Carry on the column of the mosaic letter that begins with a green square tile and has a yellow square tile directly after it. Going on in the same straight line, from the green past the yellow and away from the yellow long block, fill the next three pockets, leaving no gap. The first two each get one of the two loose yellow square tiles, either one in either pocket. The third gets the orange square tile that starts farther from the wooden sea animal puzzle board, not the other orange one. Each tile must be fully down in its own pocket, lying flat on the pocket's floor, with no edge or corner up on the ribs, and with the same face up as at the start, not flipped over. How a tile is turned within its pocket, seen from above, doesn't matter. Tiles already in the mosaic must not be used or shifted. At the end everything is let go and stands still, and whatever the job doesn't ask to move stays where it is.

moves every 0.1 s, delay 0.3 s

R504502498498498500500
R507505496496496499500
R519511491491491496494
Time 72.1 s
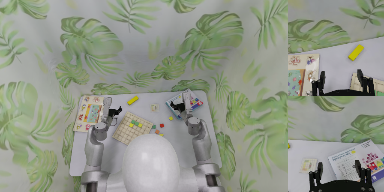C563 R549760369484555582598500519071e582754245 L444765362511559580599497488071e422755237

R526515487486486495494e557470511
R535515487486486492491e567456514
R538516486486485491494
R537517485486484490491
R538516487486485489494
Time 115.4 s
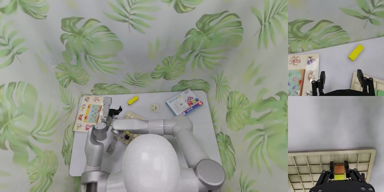C563 R459801317500600499411500545030e537719311 L444765362511559580599497488071e422755237

R504498508
R503498507e500483507
R502499504e498483506
R502498508
hold
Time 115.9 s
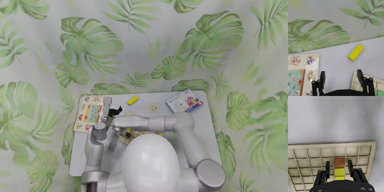C563 R461800321500600499410500545039e538714314 L444765362511559580599497488071e422755237

hold
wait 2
R500493500
R500486499
R511474495
R522465490e523466515
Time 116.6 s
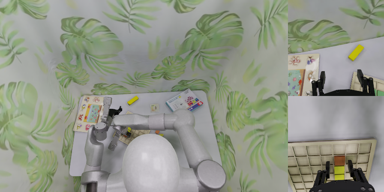C563 R461799322500600500410500545039e539709316 L444765362511559580599497488071e422755237

R532466488500500500505e531461515
R539470491503500500505
R535479489501500500506
R528484489e524474504
R518489493500501500505e512473503
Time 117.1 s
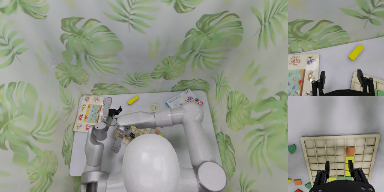C563 R470786316500600499410500545042e547698320 L444765362511559580599497488071e422755237

R513492501
R506496501
R503499500
hold
hold
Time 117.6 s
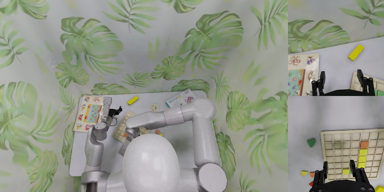C563 R480780312500600500411500545049e556689322 L444765362511559580599497488071e422755237

hold
hold
hold
hold
hold
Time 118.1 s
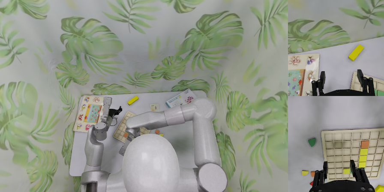C563 R481780312500600500411500545049e557689322 L444765362511559580599497488071e422755237

hold
hold
hold
hold
hold
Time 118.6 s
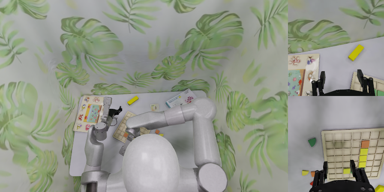C563 R481780312500600500411500545049e557689322 L444765362511559580599497488071e422755237

hold
hold
hold
hold
